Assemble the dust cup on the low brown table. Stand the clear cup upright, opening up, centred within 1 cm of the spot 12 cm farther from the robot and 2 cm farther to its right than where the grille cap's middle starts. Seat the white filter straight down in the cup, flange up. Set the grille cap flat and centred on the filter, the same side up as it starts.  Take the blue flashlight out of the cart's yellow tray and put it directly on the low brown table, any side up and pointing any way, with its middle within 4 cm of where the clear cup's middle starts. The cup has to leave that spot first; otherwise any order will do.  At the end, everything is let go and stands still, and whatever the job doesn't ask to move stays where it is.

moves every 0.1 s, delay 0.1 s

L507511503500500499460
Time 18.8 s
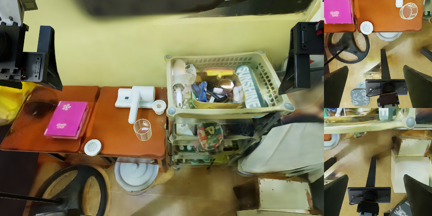C557 R570563301500589546600501499087 L435568311501590544600502495087

L513521506501501499460
L519530507502501499471
L521530505503500499492
L519524503504499500495
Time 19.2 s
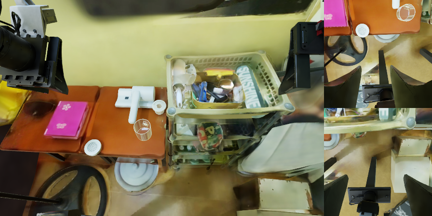C557 R570563301500589546600501499087 L440577314503590544600500493043

L518525504503499500500
L518527506504499500500
L519529506503499500500
L519530505503499500500
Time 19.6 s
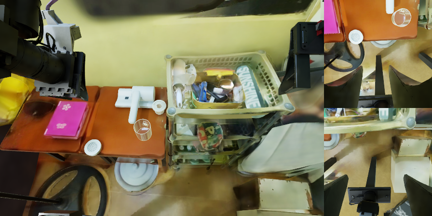C557 R570563301500589546600501499087 L447588317504589546600500492041

L519529506503498500500
L519529506503498500500
L519529506504498500500
L519531507503499501500
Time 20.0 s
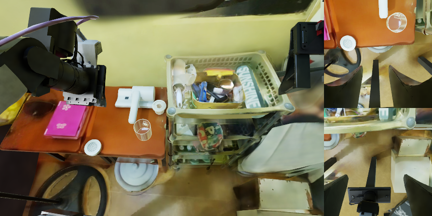C557 R570563301500589546600501499087 L453599320505588547600499491041

L518532507502499501500
L518533508502499501500
L518538508
L518538507500499501500
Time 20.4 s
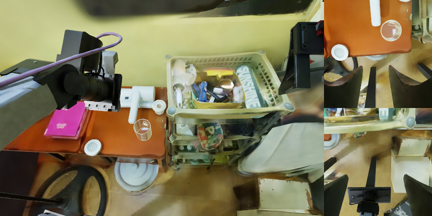C557 R570563301500589546600501499087 L462611324506586551599499490041

L518538508501499501500
L518538508
L518537507501499501500
L518538507
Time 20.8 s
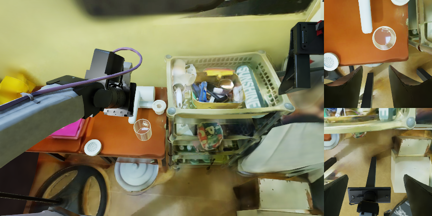C557 R570563301500589546600501499087 L469623328507585553599499489041

L518538507
L518538507501499501500
L517538507
L516538506501499502500
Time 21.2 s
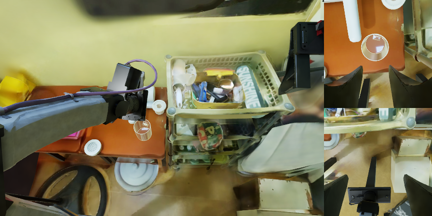C557 R570563301500589546600501499087 L477635331508584554599499488041

L514536506
L509527502
L505523502
L504519503502499501500
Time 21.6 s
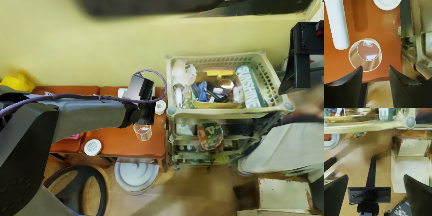C557 R570563301500589546600501499087 L482646333507584554599499488041

L503520502
L501520499
L501517499
L501514500
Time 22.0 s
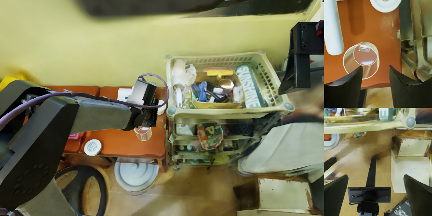C557 R570563301500589546600501499087 L483651334507583556599499488041

L501512500
L501511500
L502511500
L502510500
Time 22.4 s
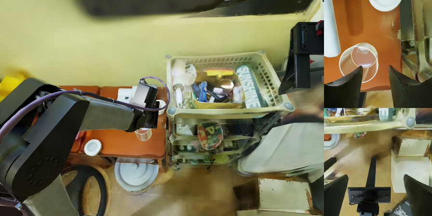C557 R570563301500589546600501499087 L484655334507583556599499488041

L500508500
L500504501
L499503501
L499502501
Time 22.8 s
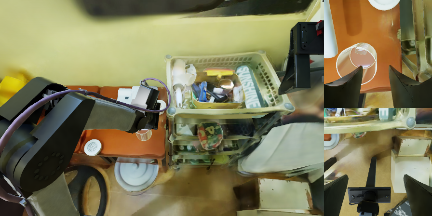C557 R570563301500589546600501499087 L484656334507583555599500488041

L499502501
L499502501
L499502501
L499502501
L499502500
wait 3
